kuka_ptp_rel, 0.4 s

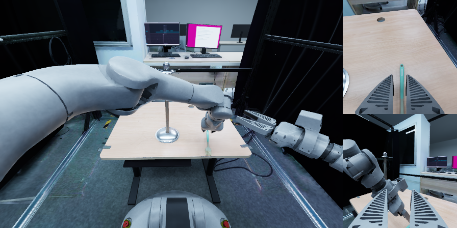R joints -95 -26 36 -119 37 -18 58, 346 -270 255, 74 67 0, 67 -74 0, 59. L joints -22 -11 117 -60 -150 12 52, 493 -185 57, 56 -10 -82, -19 -98 0, 33. Base. Camera -121 26 568, 84 0 -54, 0 -100 0

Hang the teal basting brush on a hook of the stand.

R: GRIP(60.3)
L: PTP_REL {A1 2.56, A2 -2.22, A3 1.22, A4 4.61, A5 1.12, A6 0.30, A7 -2.02}
L: GRIP(32.9)
